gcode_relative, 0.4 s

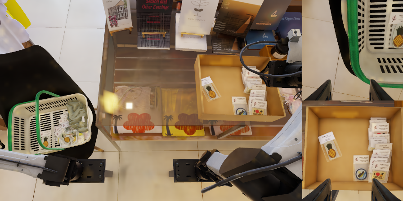R 252 -377 272, 49 0 -87, 0 -100 0, 44. L 109 654 -189, 17 8 -98, 20 -98 -5, 42. Camera -22 -9 752, 37 -4 -93, -1 -100 4

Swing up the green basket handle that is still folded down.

T1 G91 G1 X0.0 Y0.0 Z0.0 A0.0 B0.0 C0.0 S44.9
T2 G91 G1 X-1.1 Y3.9 Z-3.7 A-0.1 B0.0 C0.3 S42.9
